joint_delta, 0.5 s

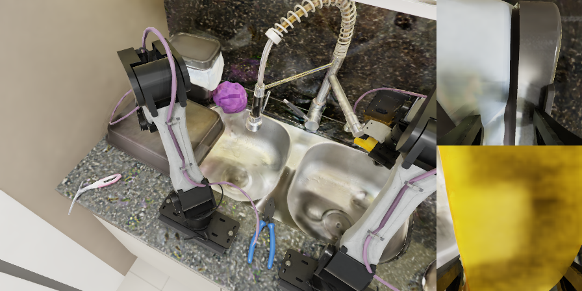R joints -8 124 79 -29 2 -80, 444 -227 164, 27 -7 -96, 91 -30 28, 71. L joints 53 110 35 68 47 -86, 348 422 312, 99 10 -8, 8 3 100, 38. Camera -200 -4 876, 51 27 -82, 47 -88 0

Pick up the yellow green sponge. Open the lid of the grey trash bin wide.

R498500510481489501449 L465363604238464512501
